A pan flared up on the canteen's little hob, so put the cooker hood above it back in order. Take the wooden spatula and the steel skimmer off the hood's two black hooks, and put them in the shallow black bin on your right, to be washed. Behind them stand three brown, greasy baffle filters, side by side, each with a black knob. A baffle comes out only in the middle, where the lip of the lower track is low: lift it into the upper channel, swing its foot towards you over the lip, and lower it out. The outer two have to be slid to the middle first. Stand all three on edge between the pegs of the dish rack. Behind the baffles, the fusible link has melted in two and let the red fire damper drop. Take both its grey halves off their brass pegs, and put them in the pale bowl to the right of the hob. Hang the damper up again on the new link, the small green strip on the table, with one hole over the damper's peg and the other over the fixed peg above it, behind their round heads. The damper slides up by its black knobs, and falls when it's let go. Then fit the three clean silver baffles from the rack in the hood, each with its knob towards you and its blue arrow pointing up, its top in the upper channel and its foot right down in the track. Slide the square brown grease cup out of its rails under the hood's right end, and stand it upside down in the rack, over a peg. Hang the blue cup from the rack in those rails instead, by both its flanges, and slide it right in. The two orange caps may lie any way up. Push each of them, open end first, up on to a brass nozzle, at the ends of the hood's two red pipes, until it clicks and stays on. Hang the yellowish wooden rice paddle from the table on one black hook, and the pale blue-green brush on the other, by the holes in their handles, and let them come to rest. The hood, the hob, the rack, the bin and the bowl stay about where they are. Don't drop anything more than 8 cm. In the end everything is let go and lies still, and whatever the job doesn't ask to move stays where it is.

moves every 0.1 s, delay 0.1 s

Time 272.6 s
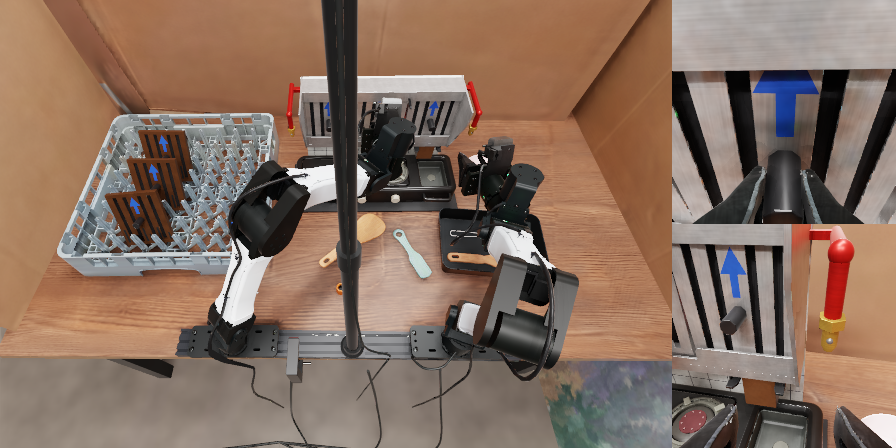C559 R579663387483516597598500518042 L529662420502521598600504497016

L499556497493502507490
L500556497491502507490
L506554495488505505490
L512552491486507503490
L512551492486506503490
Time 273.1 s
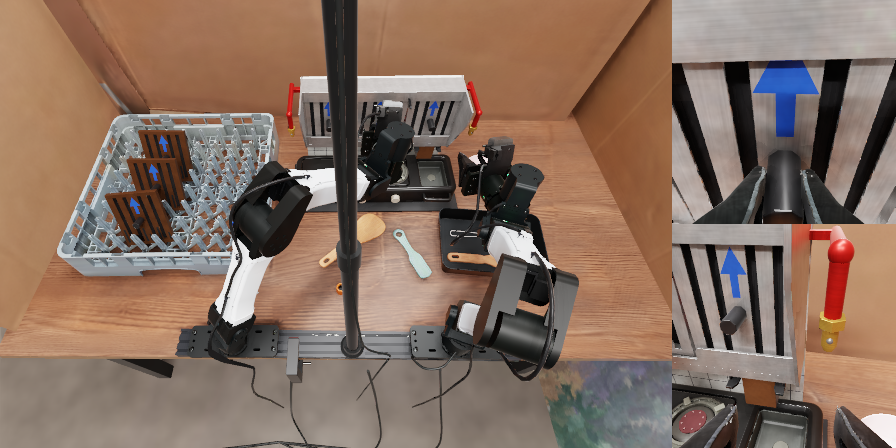C559 R579663387483516597598500518042 L529662419503518598600505496016

L511546493488506502490
L510544495490505502490
L509545494490506503490
L503523499496502499490
L497501503501499495490
L497501503501499495490
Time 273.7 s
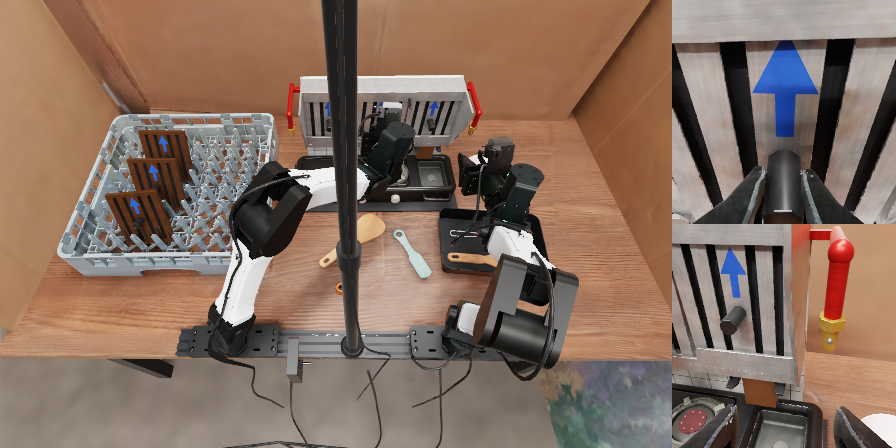C559 R579663387483516597598500518042 L529664419503521598600505496016

L500504501501500496490
L500506501499501497490
L501508500
L501508500
L501508501
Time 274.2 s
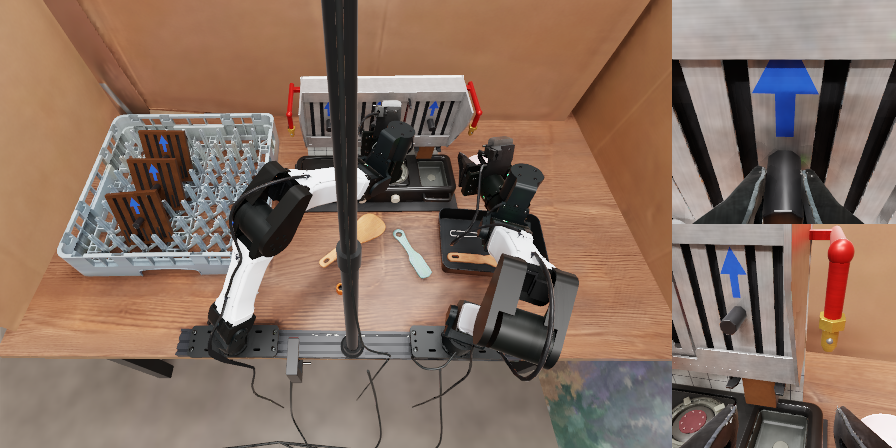C559 R579663387483516597598500518042 L529662419502519598600503498016

L501508500
L501508500
L501508500
L501507500
L500507500
L500506500
